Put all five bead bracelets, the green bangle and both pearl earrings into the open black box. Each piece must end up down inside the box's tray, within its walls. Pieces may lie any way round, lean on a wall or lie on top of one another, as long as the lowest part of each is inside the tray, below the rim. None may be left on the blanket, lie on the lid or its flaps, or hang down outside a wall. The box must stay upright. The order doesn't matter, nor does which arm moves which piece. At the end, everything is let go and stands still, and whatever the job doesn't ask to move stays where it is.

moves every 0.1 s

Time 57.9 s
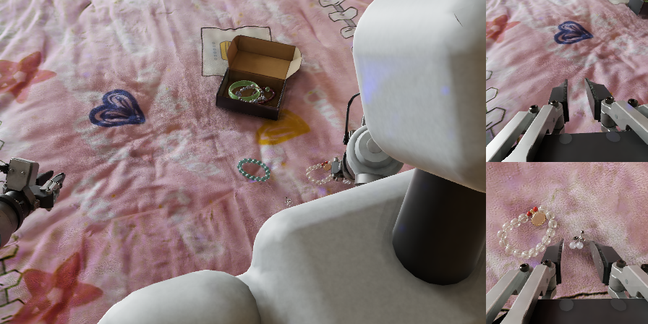C557 R559756397505594534599500486033e641658379 L412725385515562577598500480019e410628252

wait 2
R500501499499499500492
R500501499499499500492
R501500501500500500484
R500499501500500500484
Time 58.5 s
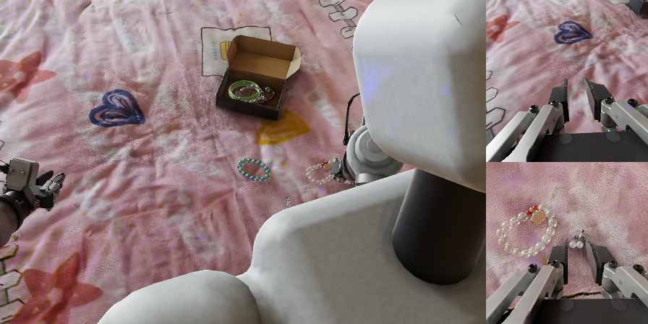C557 R559756397504594533599500486020e641658379 L412725385515562577598500480019e410628252

R500500500500500500485
R500500500500500500489
R500500500500500500490
R500500500500500500494
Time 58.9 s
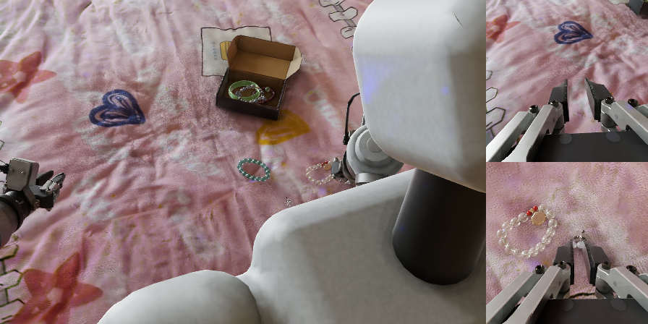C557 R559756397504594533599500486015e641658379 L412725385515562577598500480019e410628252

R500500500500500500494
R500493500500500500494
R500485500
R496472502
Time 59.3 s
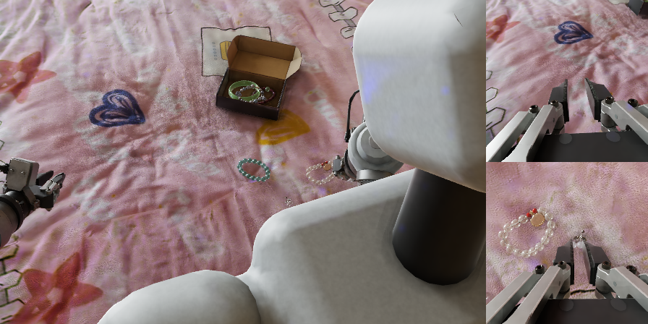C557 R559753397505594533599499486015e641656379 L412725385515562577598500480019e410628252

R493463505
R490461508e496477512
R490465510e494475513
R494479507
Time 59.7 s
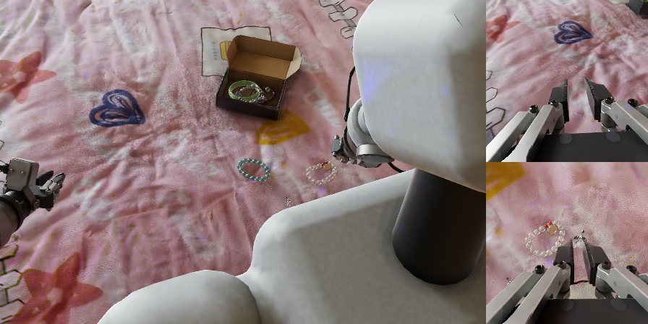C557 R557740400505594533599500485015e641649382 L412725385515562577598500480019e410628252

R497492502
R499500498
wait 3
R491499508500497500490
R483499517501494501490
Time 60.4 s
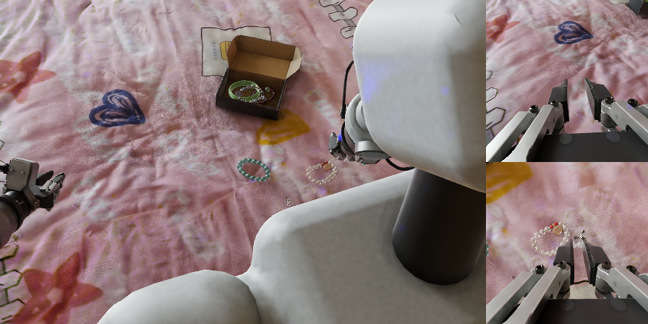C557 R554739401503594533599500490015e639648384 L412725385515562577598500480019e410628252

R478498528502493502490
R478498531501493501490e487488511
R479498530501493501490e486486512
R479497532502493501490
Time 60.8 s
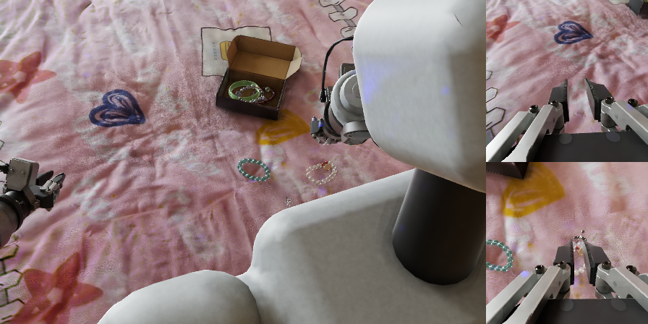C557 R544738412497594534600503501015e634645388 L412725385515562577598500480019e410628252

R479499530502493501490
R479498530502493501490
R478498531501493502490
R477497532501493502490
